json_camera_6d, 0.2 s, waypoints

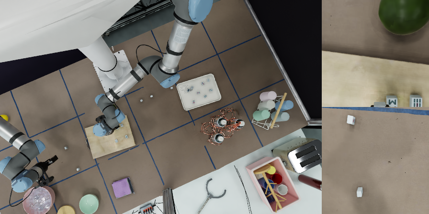R -746 356 1221, -13 -13 98, -88 48 -5, 88. L -349 161 1327, 0 10 100, 90 -43 4, 16. Camera 1396, 0 -9 -100
{"right": {"position": [-0.746, 0.356, 1.221], "rotation": [0.467, 0.866, 0.178, -0.875, 0.482, -0.046], "gripper": 0.088}, "left": {"position": [-0.349, 0.161, 1.327], "rotation": [-0.429, -0.899, 0.087, 0.903, -0.427, 0.039], "gripper": 0.016}}

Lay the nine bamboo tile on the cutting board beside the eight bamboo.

{"right": {"position": [-0.746, 0.356, 1.221], "rotation": [0.467, 0.866, 0.177, -0.875, 0.481, -0.046], "gripper": 0.088}, "left": {"position": [-0.370, 0.172, 1.350], "rotation": [-0.411, -0.907, 0.088, 0.911, -0.410, 0.038], "gripper": 0.000}}
